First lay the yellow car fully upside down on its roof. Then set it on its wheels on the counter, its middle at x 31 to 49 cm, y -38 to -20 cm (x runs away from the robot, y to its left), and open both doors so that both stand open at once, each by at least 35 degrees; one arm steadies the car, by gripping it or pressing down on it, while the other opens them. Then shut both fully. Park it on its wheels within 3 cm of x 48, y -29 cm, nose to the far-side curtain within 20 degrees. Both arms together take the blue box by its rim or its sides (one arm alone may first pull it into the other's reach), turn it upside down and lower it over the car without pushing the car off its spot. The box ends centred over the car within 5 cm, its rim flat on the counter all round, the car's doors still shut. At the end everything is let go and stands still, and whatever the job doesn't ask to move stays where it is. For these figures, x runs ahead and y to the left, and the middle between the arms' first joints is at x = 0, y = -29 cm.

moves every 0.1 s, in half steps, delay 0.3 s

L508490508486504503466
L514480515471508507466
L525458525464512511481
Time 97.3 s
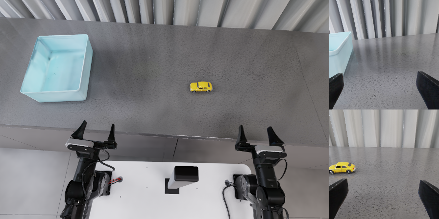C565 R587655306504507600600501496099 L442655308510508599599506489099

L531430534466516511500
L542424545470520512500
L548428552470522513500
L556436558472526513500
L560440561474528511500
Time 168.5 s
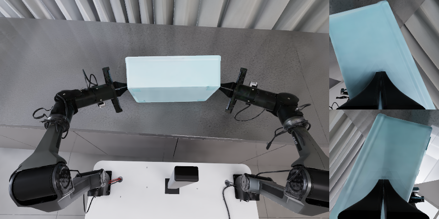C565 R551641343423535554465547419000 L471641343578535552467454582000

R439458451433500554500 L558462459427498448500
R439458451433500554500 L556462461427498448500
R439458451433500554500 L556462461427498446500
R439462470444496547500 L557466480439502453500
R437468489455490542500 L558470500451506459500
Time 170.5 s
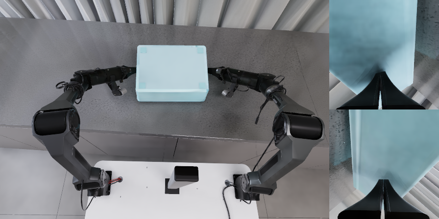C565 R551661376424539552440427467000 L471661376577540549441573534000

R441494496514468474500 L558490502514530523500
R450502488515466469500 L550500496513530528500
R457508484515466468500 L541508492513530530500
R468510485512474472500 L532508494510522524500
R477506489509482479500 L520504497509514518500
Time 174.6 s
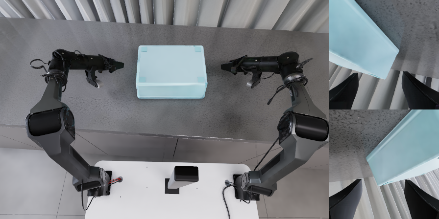C565 R569652376434560546427466441059 L452652377566560545427537558059

R495508497 L503510495
R497508497 L503508497
R498508499 L504506499
R498506499 L502504500
hold
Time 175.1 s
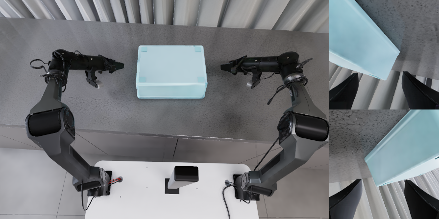C565 R568652375434560545428465441059 L452653376566560544427538557059

hold
hold
hold
hold
hold
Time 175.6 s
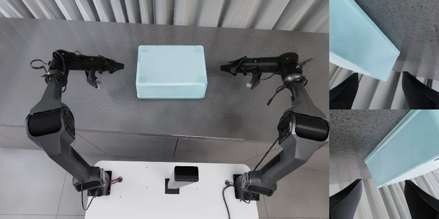C565 R568653375434560544428464441059 L452653376566561544428538558059

hold
hold
hold
hold
hold
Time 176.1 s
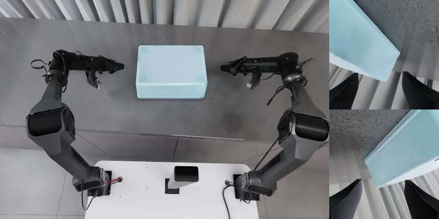C565 R568653375434560544428464441059 L452653376566561544428538558059

hold
hold
hold
hold
hold
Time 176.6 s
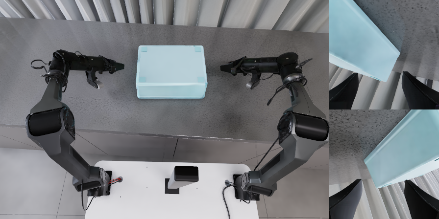C565 R568653375433560544428464441059 L452653376566561544428538558059

done
